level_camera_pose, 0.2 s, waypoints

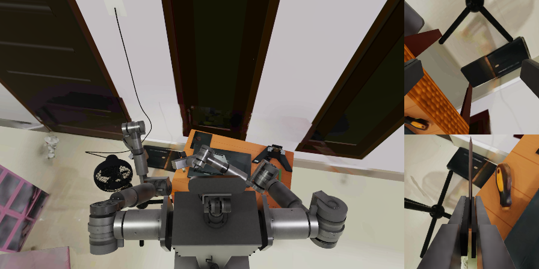R -150 1287 649, -38 80 47, 90 20 38, 2. L -385 1262 655, 1 100 -1, -73 2 68, 80. Camera 1380, -2 84 54, 100 2 0
R463822412462580547590520538002 L404816414501600499427502568080

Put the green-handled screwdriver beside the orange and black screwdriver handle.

R462825412461580546590522537000
